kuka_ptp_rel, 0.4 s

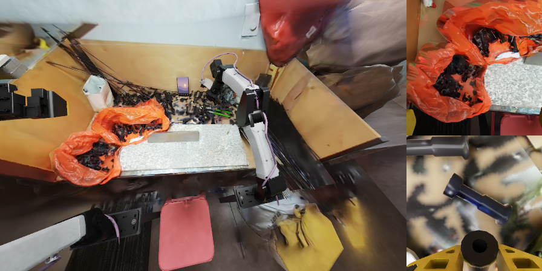R joints 8 155 147 -59 -1 -36, 599 -211 46, 39 7 -92, 65 -72 23, 25. L joints 13 77 96 -83 5 11, 274 342 308, 46 0 -89, 1 -100 0, 94. Camera 8 -6 550, 51 -16 -85, -18 -98 8

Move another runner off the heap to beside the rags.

R: PTP_REL {A1 0.01, A2 1.46, A3 0.93, A4 -0.28, A5 -0.03, A6 0.07}
R: GRIP(0.0)
L: GRIP(94.4)
